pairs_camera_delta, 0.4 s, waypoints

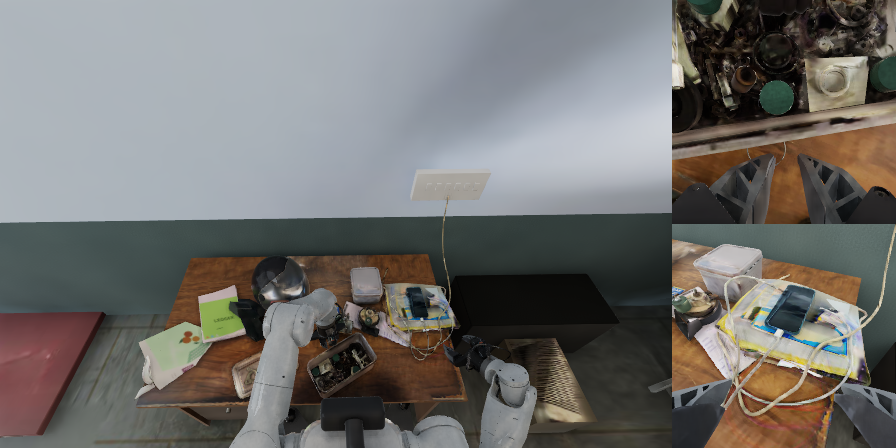R 438 439 1118, -31 -14 94, 92 -29 27, 79. L -26 495 1247, 8 81 58, -93 26 -24, 17. Camera 1301, 0 -68 -74

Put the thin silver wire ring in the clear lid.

L: position x=+1 y=+26 z=+26 rotation rx=+0.0 ry=+0.0 rz=-0.3 grip=+1
